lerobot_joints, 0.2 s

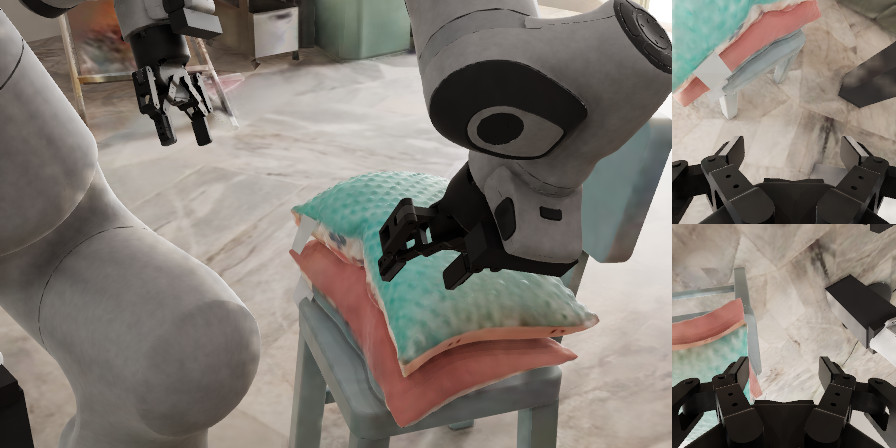R joints 0 -27 -19 -156 27 114 42, 327 -239 249, -5 58 -81, -88 37 31, 63. L joints -1 -14 17 -147 -29 116 48, 376 253 227, -9 -54 -84, -86 -39 34, 85. Camera -240 -755 683, 59 67 -45, 75 -66 0
{"right_j1.pos": -0.3, "right_j2.pos": -27.1, "right_j3.pos": -18.8, "right_j4.pos": -156.5, "right_j5.pos": 27.1, "right_j6.pos": 114.3, "right_j7.pos": 42.1, "right_grip.pos": 74, "left_j1.pos": -0.6, "left_j2.pos": -13.8, "left_j3.pos": 16.9, "left_j4.pos": -147.2, "left_j5.pos": -28.7, "left_j6.pos": 115.8, "left_j7.pos": 48.3, "left_grip.pos": 100}

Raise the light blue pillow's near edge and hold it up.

{"right_j1.pos": 0.4, "right_j2.pos": -22.4, "right_j3.pos": -23.3, "right_j4.pos": -156.8, "right_j5.pos": 34.5, "right_j6.pos": 113.8, "right_j7.pos": 38.9, "right_grip.pos": 74, "left_j1.pos": -0.6, "left_j2.pos": -6.4, "left_j3.pos": 19.8, "left_j4.pos": -144.4, "left_j5.pos": -37.2, "left_j6.pos": 113.6, "left_j7.pos": 51.0, "left_grip.pos": 100}
